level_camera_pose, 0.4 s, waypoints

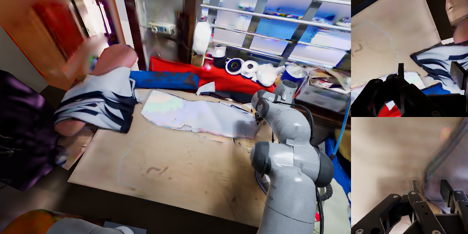R 547 925 614, 0 100 0, -99 0 11, 35. L -551 539 264, 27 90 33, -77 0 64, 66. Camera 951, 0 81 58, 100 0 0
R637731404500600500401500511035 L362635316527590533423500564066

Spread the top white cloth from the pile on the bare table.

R636731403500600500401500510000
